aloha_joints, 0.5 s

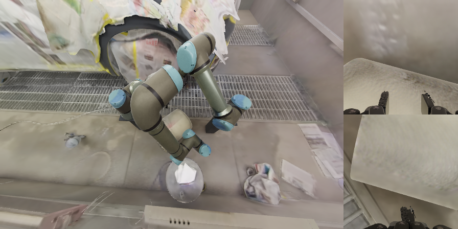R joints 139 -40 101 -126 -73 -12, 165 112 233, -50 -12 -86, -74 56 36, 0. L joints 322 -40 98 -123 -80 175, -162 -111 237, 40 23 -89, -78 59 -20, 40. Camera -352 5 1147, 43 4 -90, 5 -100 -2
[5.626, -0.695, 1.712, -2.142, -1.390, 3.059, 0.45, 2.423, -0.690, 1.756, -2.193, -1.273, -0.207, 0.00]

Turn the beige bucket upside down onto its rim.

[5.645, -0.643, 1.672, -2.148, -1.390, 3.069, 0.44, 2.444, -0.646, 1.722, -2.198, -1.261, -0.200, 0.00]
